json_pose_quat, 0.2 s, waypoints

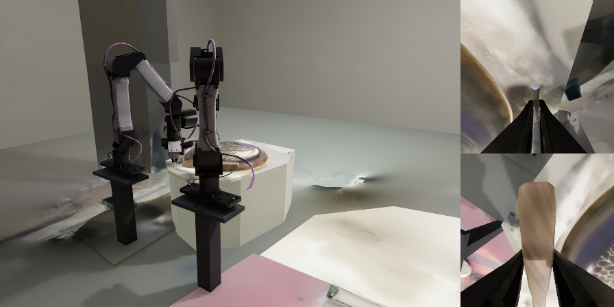R 169 -56 63, -3 10 -99, 87 50 2, 40. L 219 161 22, 5 10 -99, -79 62 2, 8. Camera -694 -806 455, 77 56 -30, 59 -81 0
{"right": {"position": [0.169, -0.056, 0.063], "rotation": [0.040, -0.498, -0.865, -0.034], "gripper": 0.040}, "left": {"position": [0.219, 0.161, 0.022], "rotation": [0.044, -0.436, 0.898, 0.035], "gripper": 0.008}}

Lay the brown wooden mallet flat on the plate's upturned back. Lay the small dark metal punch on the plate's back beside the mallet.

{"right": {"position": [0.168, -0.072, 0.083], "rotation": [0.044, -0.521, -0.852, -0.021], "gripper": 0.000}, "left": {"position": [0.226, 0.167, 0.060], "rotation": [0.048, -0.452, 0.890, 0.026], "gripper": 0.000}}
